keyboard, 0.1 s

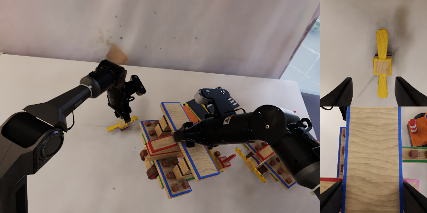R 72 467 270, -54 77 35, 84 43 34, 63. L -142 626 463, -5 99 16, 44 17 -88, 49. Camera 733, 0 79 61, 100 0 0

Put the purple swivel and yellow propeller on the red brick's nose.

R> x41 L> a1 f2
